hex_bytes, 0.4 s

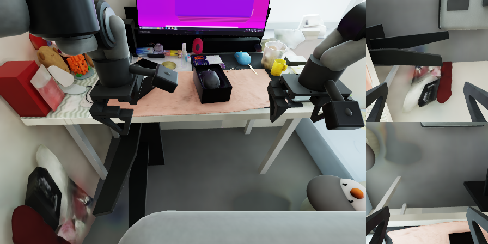R 246 282 287, 1 100 1, -100 1 2, 89. L -118 269 282, 0 100 0, -2 0 -100, 89. Base. Camera 444, 0 72 69, 100 0 0

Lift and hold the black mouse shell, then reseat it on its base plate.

80080080080080080000580080080080080080002D8FB831802
